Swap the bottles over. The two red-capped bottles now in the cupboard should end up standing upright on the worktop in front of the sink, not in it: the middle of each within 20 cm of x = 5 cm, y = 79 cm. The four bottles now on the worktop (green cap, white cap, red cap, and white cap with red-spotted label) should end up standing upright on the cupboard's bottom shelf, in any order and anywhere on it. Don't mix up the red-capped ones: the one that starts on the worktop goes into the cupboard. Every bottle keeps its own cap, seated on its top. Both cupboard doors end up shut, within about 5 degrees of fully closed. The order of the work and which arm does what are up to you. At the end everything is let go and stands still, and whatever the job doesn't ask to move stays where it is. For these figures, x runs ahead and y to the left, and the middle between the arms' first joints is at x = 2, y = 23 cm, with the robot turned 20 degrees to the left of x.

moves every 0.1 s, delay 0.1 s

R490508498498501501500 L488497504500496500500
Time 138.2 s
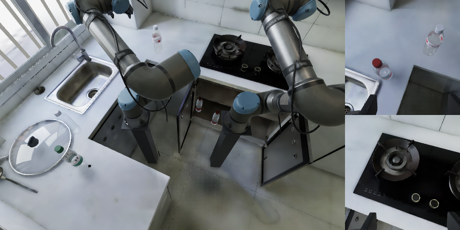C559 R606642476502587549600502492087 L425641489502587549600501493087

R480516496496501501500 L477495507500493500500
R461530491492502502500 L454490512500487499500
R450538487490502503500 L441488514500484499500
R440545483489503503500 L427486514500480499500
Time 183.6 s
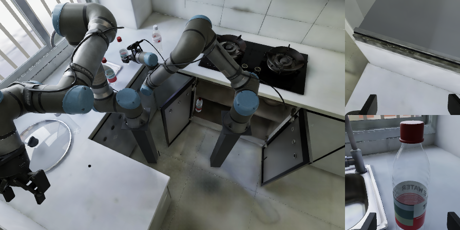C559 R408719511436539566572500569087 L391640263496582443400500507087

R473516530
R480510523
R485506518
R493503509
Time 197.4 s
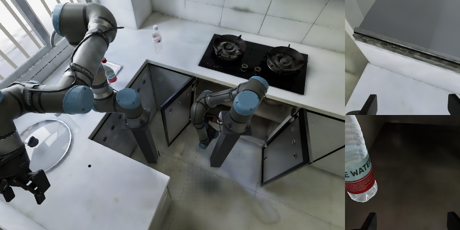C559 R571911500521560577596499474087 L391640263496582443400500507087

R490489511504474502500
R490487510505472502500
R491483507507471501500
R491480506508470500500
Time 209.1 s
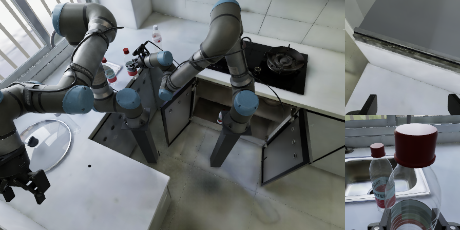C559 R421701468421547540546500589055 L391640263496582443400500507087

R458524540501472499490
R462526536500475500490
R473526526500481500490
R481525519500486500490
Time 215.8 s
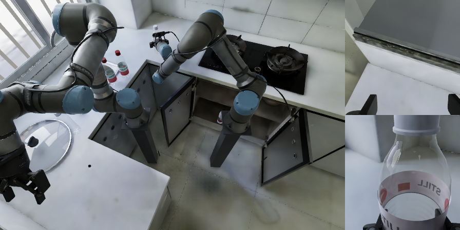C559 R460724552475539588596500527062 L391640263496582443400500507087

R500479500
R499475500
R500483500
R500491500
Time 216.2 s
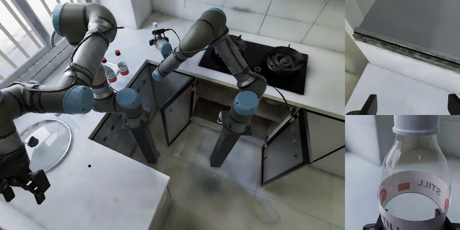C559 R460719552475539589596500527062 L391640263496582443400500507087

R500497500
R499496500
R499496500
R500496500
R500497500
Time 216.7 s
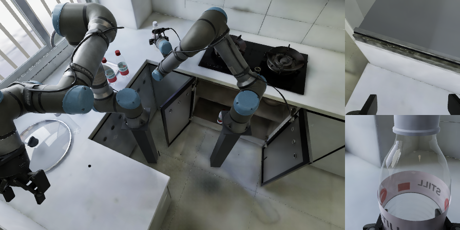C559 R460718552475539589596500527062 L391640263496582443400500507087

hold
hold
hold
R506495491500502500490
R513489482500505500490
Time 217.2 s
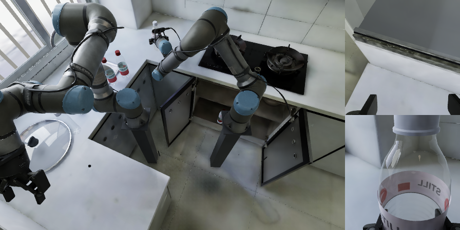C559 R460717552475539589596500527062 L391640263496582443400500507087

R526481465499509500490
R534478454499512500490
R543478444500514500490
R545481441500514500490
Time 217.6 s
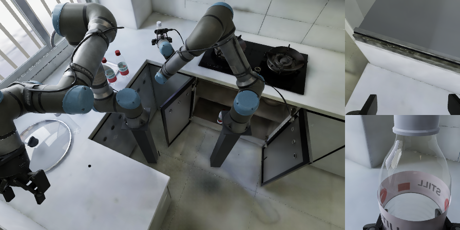C559 R470710539486539591599500516062 L391640263496582443400500507087

R549487439500514500490
R549491439500513500490
R551498441500511500490
R552502441500509500490
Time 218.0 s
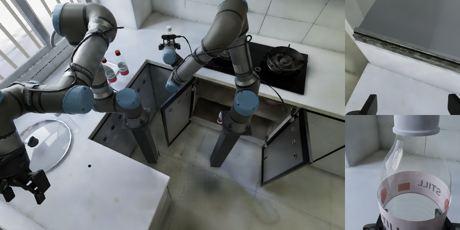C559 R488706517502539592600500498062 L391640263496582443400500507087

R553509443500507500490
R553513445501506500490
R553521449500505500490
R551526452500504500490
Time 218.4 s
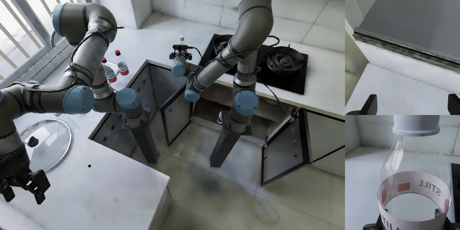C559 R508709496510539591599500489062 L391640263496582443400500507087

R546534457500504500490
R542538460500505500490
R536542465499506499490
R531542468499507499490
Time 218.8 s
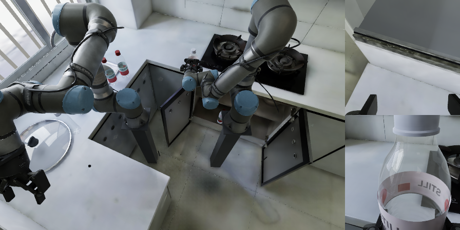C559 R525721480515539591599500483062 L391640263496582443400500507087

R523547471500507499490
R519550470501508500490
R513553472501507500490
R509553473501507500490
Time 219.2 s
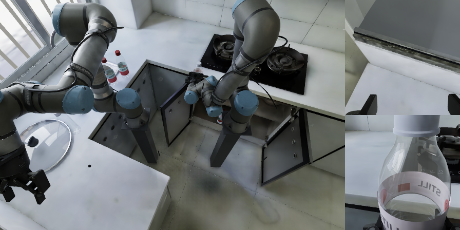C559 R533739469524540589597500474062 L391640263496582443400500507087

R504554476501506499490
R501554477501505499490
R499555480500504499490
R499557481
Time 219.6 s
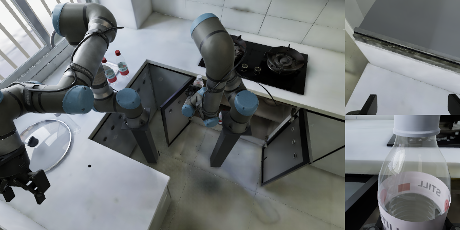C559 R534759460530539587594500467062 L391640263496582443400500507087

R499560482
R499563483501501500490
R499567485
R500569487
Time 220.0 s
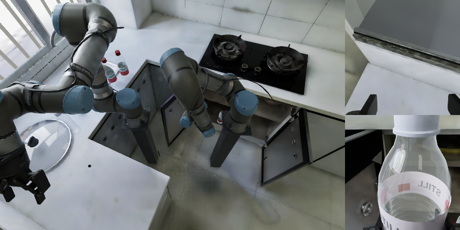C559 R533781453532539586594501465062 L391640263496582443400500507087

R501573489500499499490
R501576491500498499490
R502578495500497499490
R503578497501496499490
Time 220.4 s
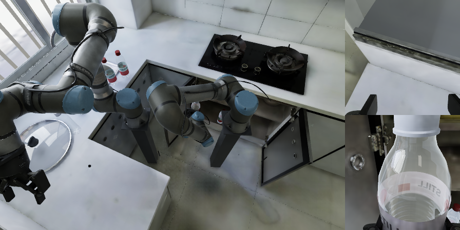C559 R532808449530540587594501467062 L391640263496582443400500507087

R505578502501496499490
R505578505501496499490
R506577510500497499490
R507577513500497499490
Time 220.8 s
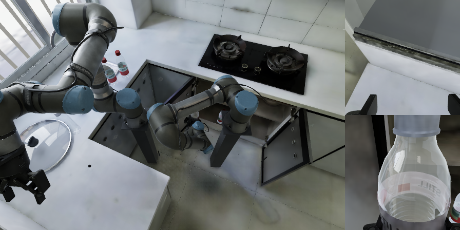C559 R532838449526539588596501471062 L391640263496582443400500507087

R508575517500497499490
R509573519500497499490
R510571524500497499490
R511571527
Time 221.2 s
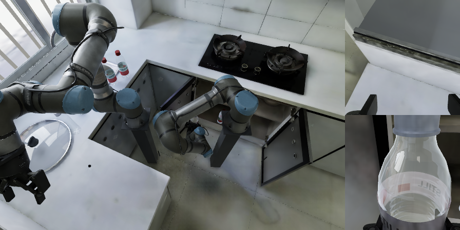C559 R534865455522540589597501475062 L391640263496582443400500507087

R515569532501498499490
R518567535
R526555541
R531546544501501498490
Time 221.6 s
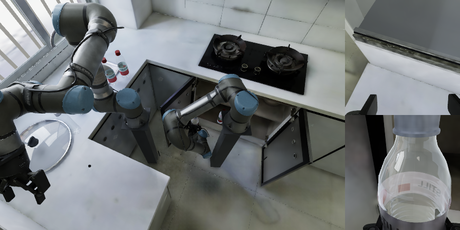C559 R538891466520539590597501478062 L391640263496582443400500507087

R538525546502504497490
R540512545503506498490
R542497543502508499490
R542493539502508500490
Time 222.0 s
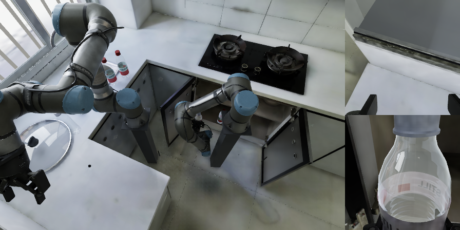C559 R549900483525537589596500473062 L391640263496582443400500507087

R545490538501510500490
R547492537500511500490
R548495542499512499490
R548497546498513499490
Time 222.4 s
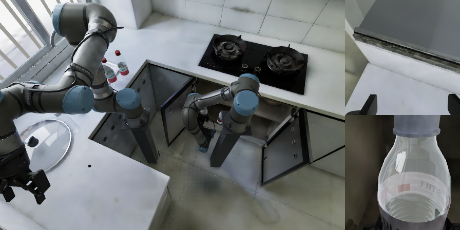C559 R564896498536536586592501461062 L391640263496582443400500507087

R547502552499513499490
R546506553500512499490
R540508553500511500490
R540509549499511500490
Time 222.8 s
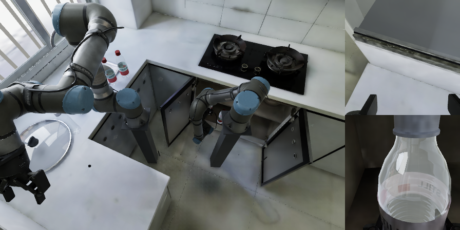C559 R580897517550536579585501447062 L391640263496582443400500507087

R532511540498509501490
R527514531497507501490
R516516515498503500490
R509517505
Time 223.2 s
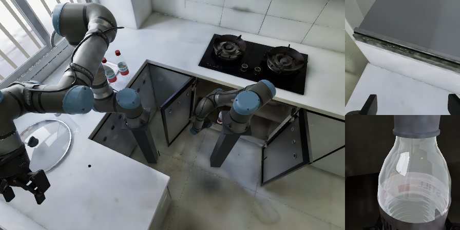C559 R590900533557539572578501438062 L391640263496582443400500507087

R503515497
R503511497
R503508497
R503506497
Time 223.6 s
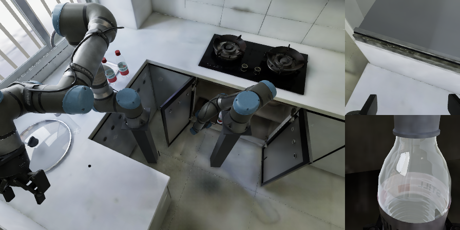C559 R591905533557538572578500438062 L391640263496582443400500507087

R502504498
R502503498
R502502498
R503502497
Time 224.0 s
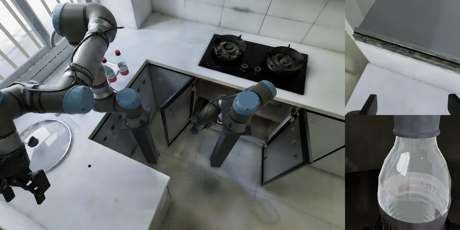C559 R591905534557538572578500438062 L391640263496582443400500507087

R503502497
hold
hold
hold
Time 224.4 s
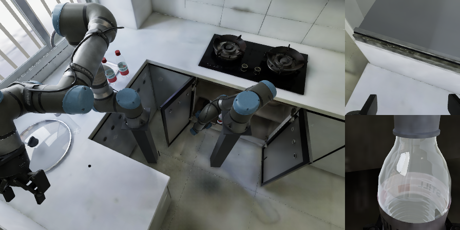C559 R591906533557539572578500438062 L391640263496582443400500507087

hold
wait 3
R500500500500501500526
R500500500500501500526
R499499500500500501526
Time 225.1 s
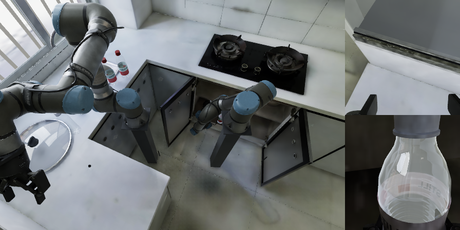C559 R592906533558539572578500437065 L391640263496582443400500507087

R497499501500499501520
R498500501500500500507
hold
R497500493
